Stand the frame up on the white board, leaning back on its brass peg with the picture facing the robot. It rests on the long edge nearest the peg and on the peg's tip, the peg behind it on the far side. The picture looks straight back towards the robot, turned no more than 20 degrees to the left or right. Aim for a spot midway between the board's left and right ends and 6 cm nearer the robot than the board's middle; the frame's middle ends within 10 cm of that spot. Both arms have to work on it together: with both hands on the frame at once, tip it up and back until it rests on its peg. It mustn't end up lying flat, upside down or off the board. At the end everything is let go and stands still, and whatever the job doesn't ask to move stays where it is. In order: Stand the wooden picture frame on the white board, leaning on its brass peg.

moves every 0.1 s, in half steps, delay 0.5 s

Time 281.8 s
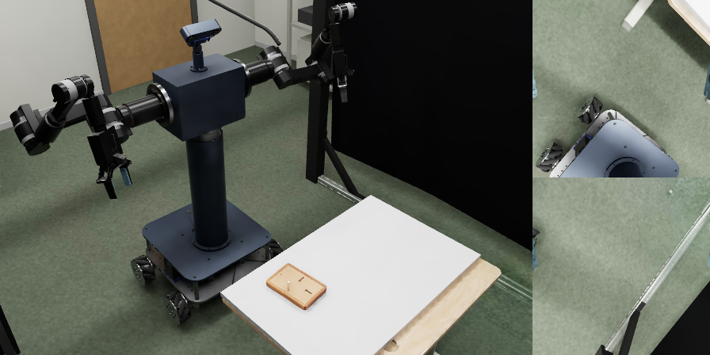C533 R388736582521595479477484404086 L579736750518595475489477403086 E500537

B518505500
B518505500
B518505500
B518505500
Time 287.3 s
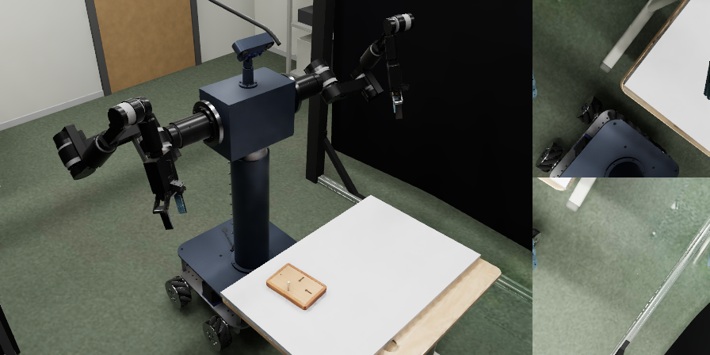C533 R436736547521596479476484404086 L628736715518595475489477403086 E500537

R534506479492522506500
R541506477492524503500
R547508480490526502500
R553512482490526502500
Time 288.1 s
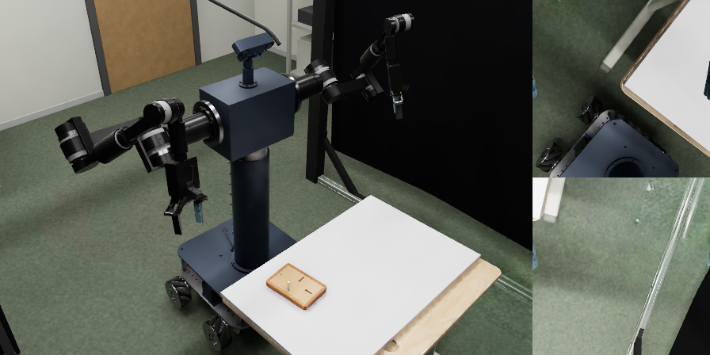C533 R447738540508594468449476418086 L628736715518595475489477403086 E500537

R581528504488520492500
R584530513488518489500
R586534520488516487500
R585536527489514485500
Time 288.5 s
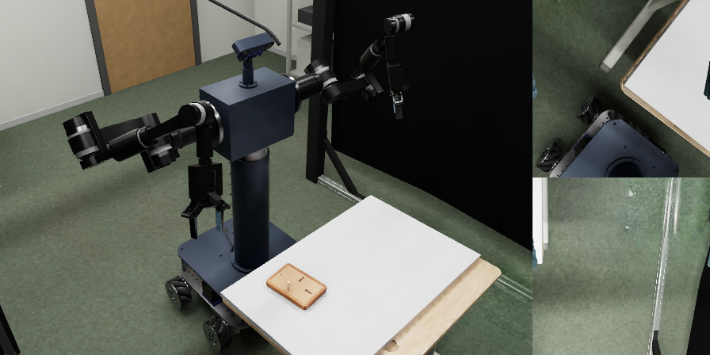C533 R461741537501591458432470433086 L628736715518595475489477403086 E500537

R584538534492514485500
R585540540492512485500
R581540544495508485500
R576540550496508483500
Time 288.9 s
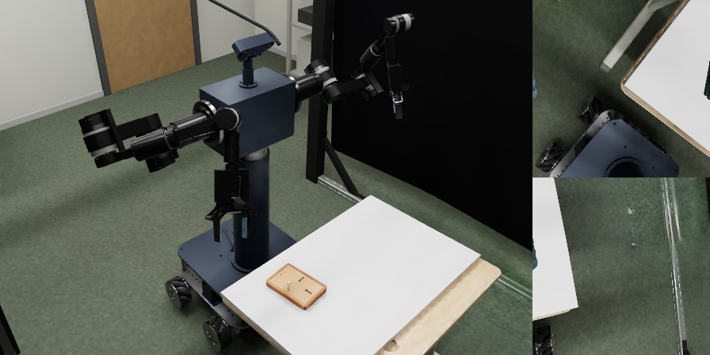C533 R478747538501586449420470449086 L628736715518595475489477403086 E500537

R569538552497508482500
R563536555500506484500
R556534552502504486500
R550530549501502487500
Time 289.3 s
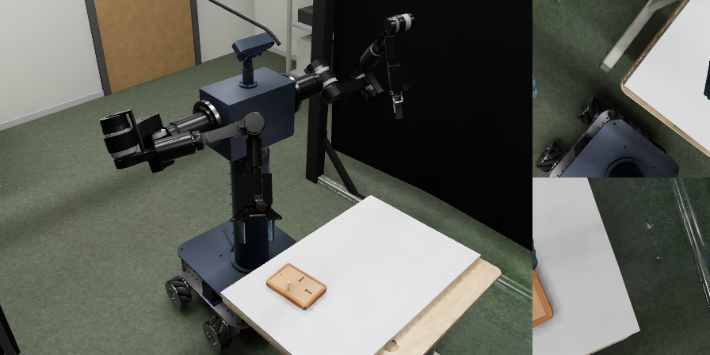C533 R496755545505582443411478460086 L628736715518595475489477403086 E500537

R540526543502504489500
R531520538501502490500
R522514527501500493500
R512508513
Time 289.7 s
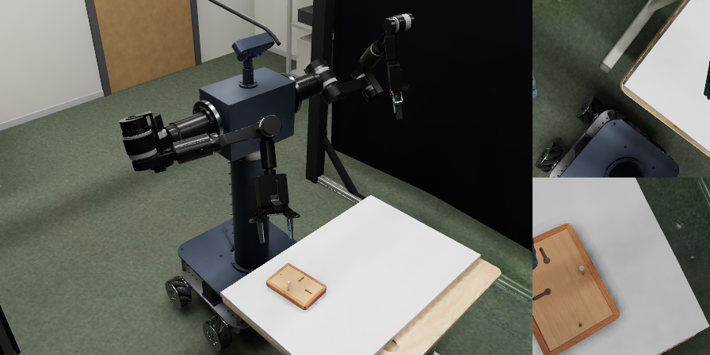C533 R511762556512581442406490466086 L628736715518595475489477403086 E500537

R505504504
hold
hold
hold
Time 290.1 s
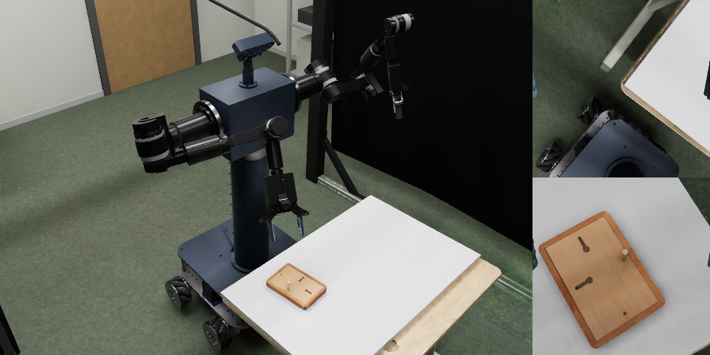C533 R518767564518580442405499469086 L628736715518595475489477403086 E500537

hold
R502516494
R510556477501502498500
R513604461
R504640456
R492652461
R481634473
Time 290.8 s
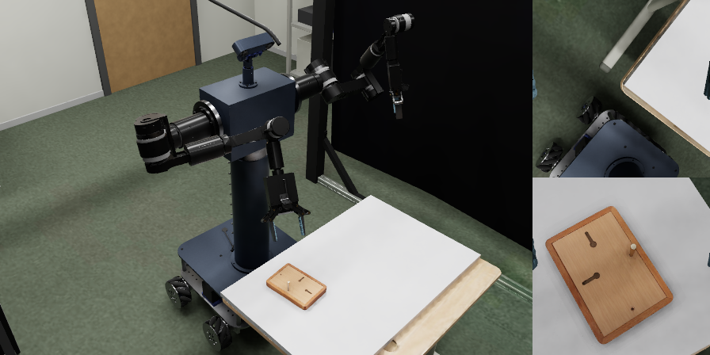C533 R520769565519580443405500469086 L628736715518595475489477403086 E500537

R482588487
R491536498
R497508500
hold
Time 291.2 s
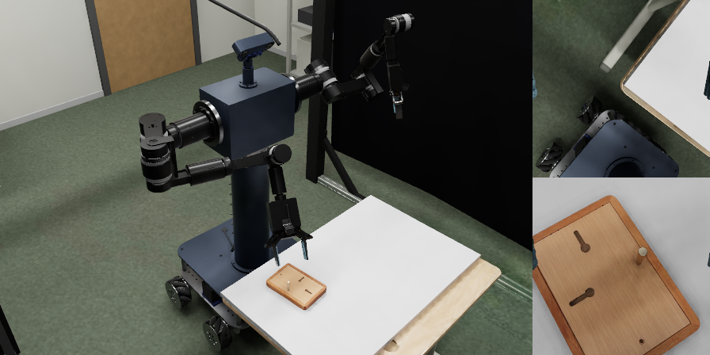C533 R522791557519580443405501469086 L628736715518595475489477403086 E500537

hold
hold
hold
R500500500499500502460
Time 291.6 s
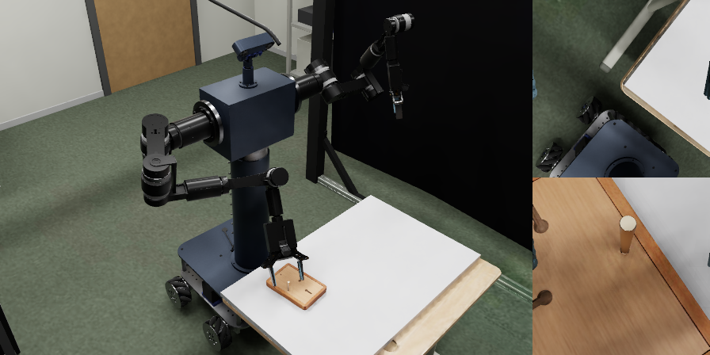C533 R520807555519580443405500469086 L628736715518595475489477403086 E500537

R500500500499500502460
R500500500500500500460
R500500500500500500460
R500500500500500500465
R500500500500500500479
R500500500499500502494
R500500500500500500494
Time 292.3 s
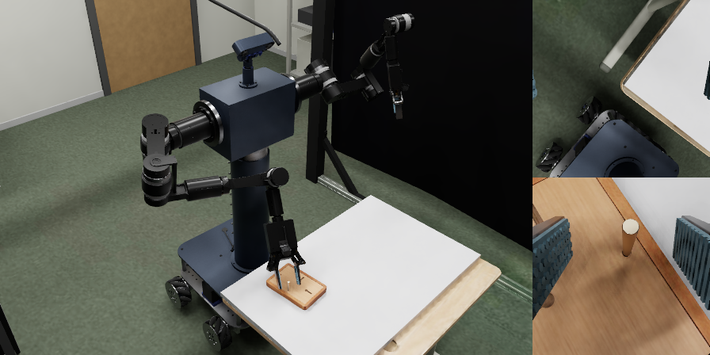C533 R520806555519580443405500469046 L628736715518595475489477403086 E500537

R500500500500500500494
R500488500
R500476500
R500472500
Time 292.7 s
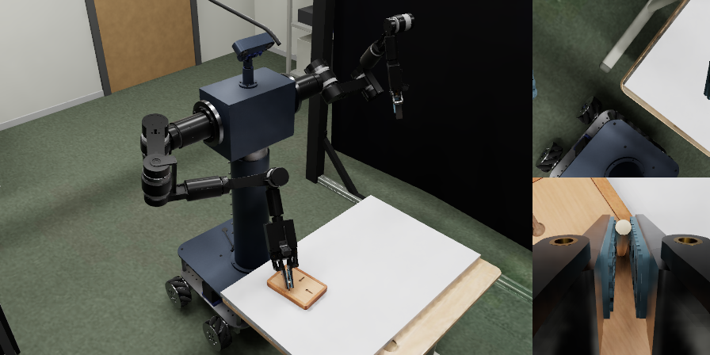C533 R520806555519580443405500469007 L628736715518595475489477403086 E500537

R500470500
R502470501
R501472498
R501472498
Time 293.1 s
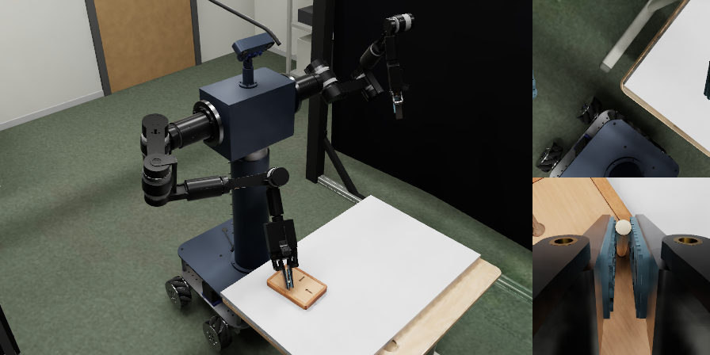C533 R520806555518580443405500470007 L628736715518595475489477403086 E500537

R500482500
R500494500
hold
hold
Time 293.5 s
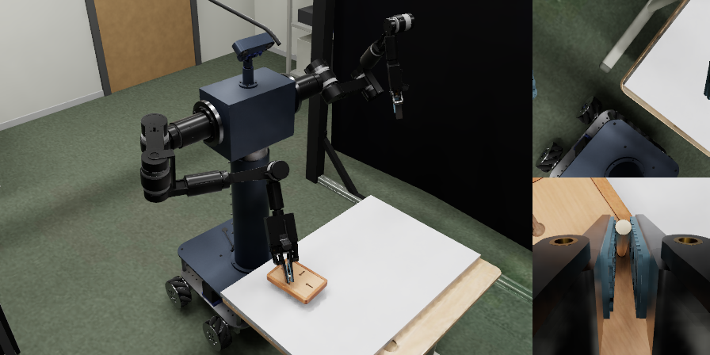C533 R520800555518580443405500469007 L628736715518595475489477403086 E500537

hold
hold
R504500501502496504493
R506500502503492508493
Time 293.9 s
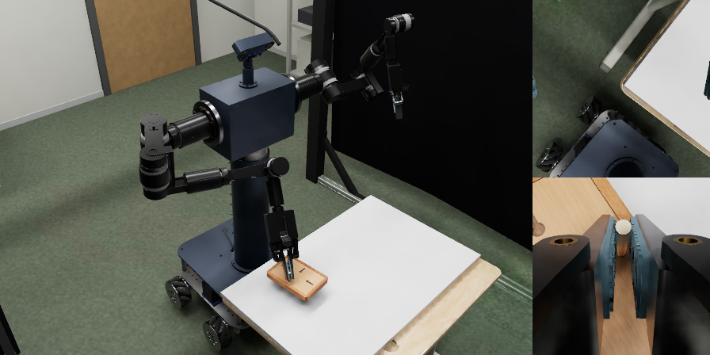C533 R520797555518580443405500469007 L628736715518595475489477403086 E500537

R509500505504488511493
R512500508505486512493
R515498510508484515493
R521496513508480518493
R524494515508476518493
R527490521511472518493
R529486525513470519493
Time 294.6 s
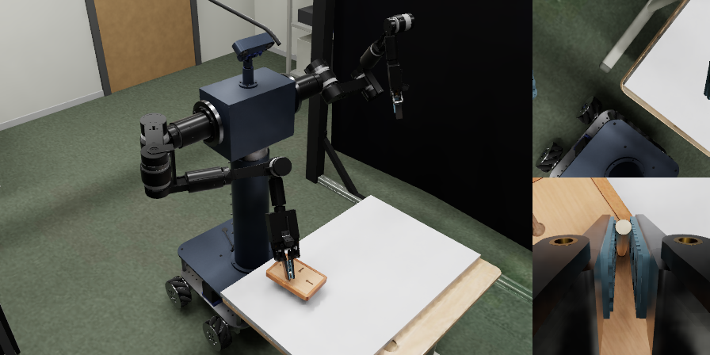C533 R520797556516583446408493462007 L628736715518595475489477403086 E500537

R534482527512470516493
R538478533514468515493
R541472536515464513493
R545468539516462509493
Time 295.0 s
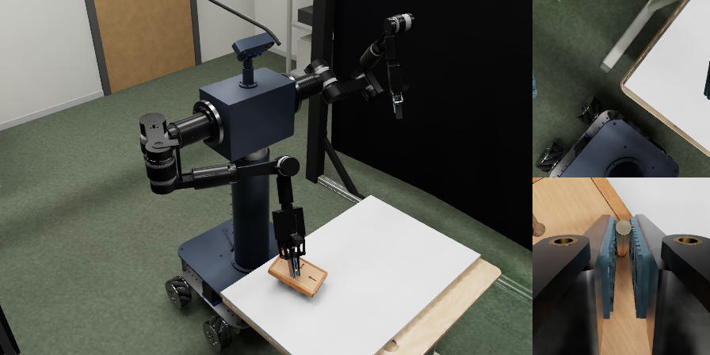C533 R525796558513588454417484446007 L628736715518595475489477403086 E500537

R548464542516462506493
R548458545514462505493
R550454546514462502493
R551450545514462499493
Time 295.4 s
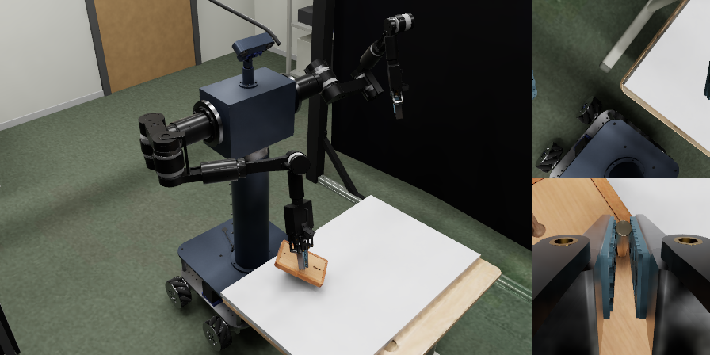C533 R532792565511593466437481425007 L628736715518595475489477403086 E500537

R551448545514464496493
R550446546512464495493
R547446544509466492493
R544448541508468491493
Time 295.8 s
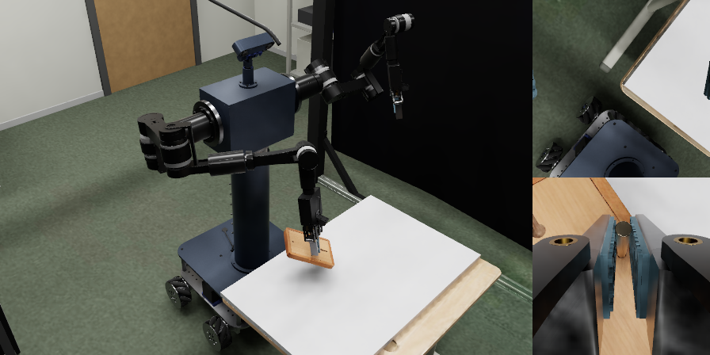C533 R542784574514597481463488408007 L628736715518595475489477403086 E500537

R539450537508472491493
R535454533507476492493
R529460528504478493493
R524468524504484493493
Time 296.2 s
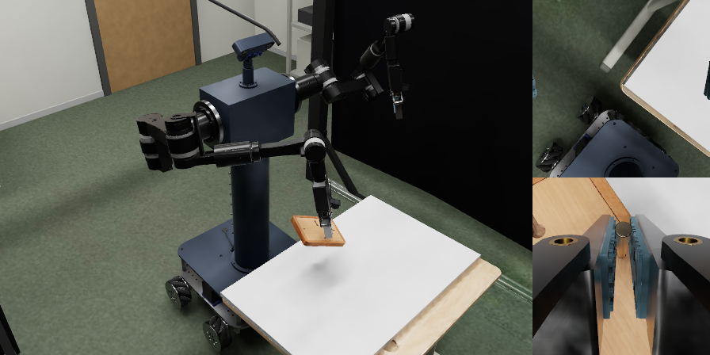C533 R553772583520598496492498400007 L628736715518595475489477403086 E500537

R518476516502490494493
R509486508503494497493
R502494504
hold
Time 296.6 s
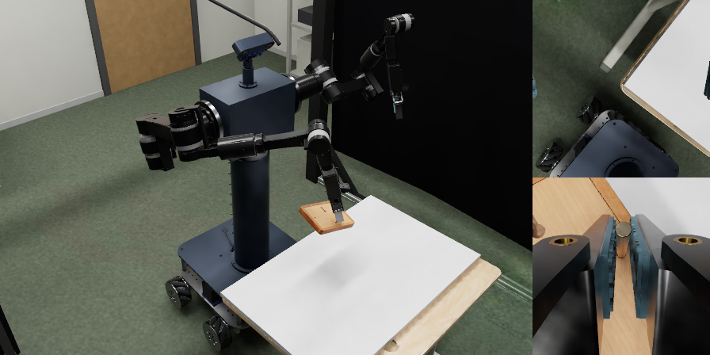C533 R561762591526596506513502401007 L628736715518595475489477403086 E500537

hold
hold
hold
L497502497
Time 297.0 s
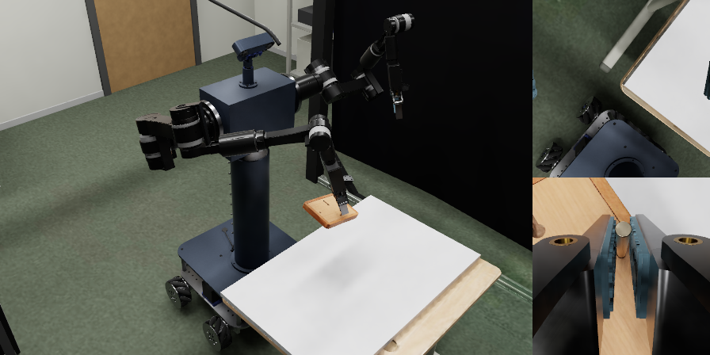C533 R564758593529595510520504402007 L628736715518595475489477403086 E500537

L488508487500502506500
L474516475498504511500
L458526463497506519500
L443534453497504524500
L427536444498504530500
L411538441498506538500
L394538439497504546500
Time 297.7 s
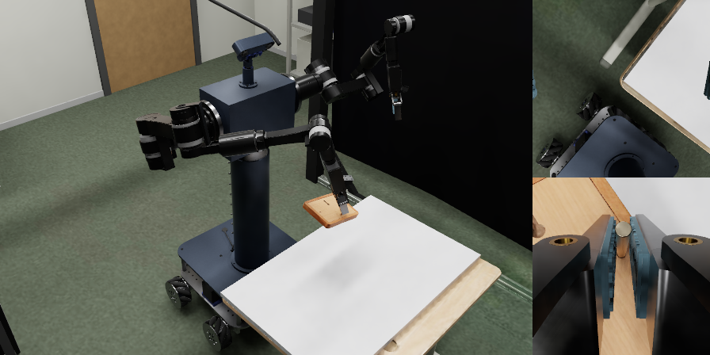C533 R564758594529595510520504402007 L626738713515596475489477403086 E500537

L381532439499498552500
L370524439502494558500
L364512440504492562500
L363496438508488570500
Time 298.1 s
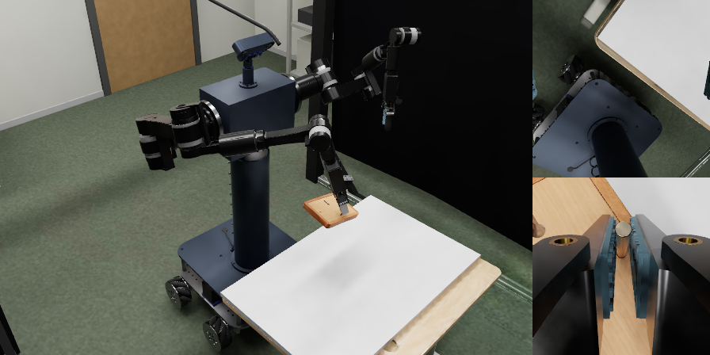C533 R564758594529595510520504402007 L612745702495596473491472404086 E500537

L368480438514482576500
L381466438518476580500
L401454434524474582500
L423448427531472583500
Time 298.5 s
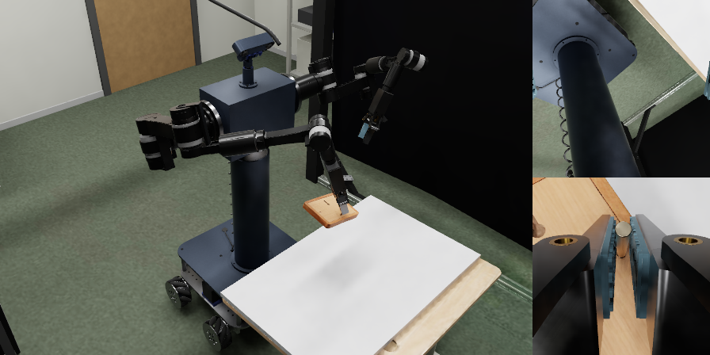C533 R564758594529595510520504402007 L586751689457586472506471404086 E500537

L449452421535468584500
L477460416541466584500
L503474415545468582500
L523494413546468581500
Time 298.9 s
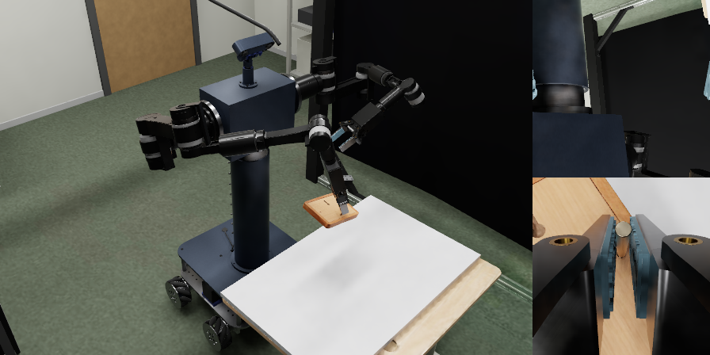C533 R564758594529595510520504402007 L558745675421552469532494406086 E500537

L538518417549470578500
L549542423550472573500
L551562433548474569500
L550576443548476563500
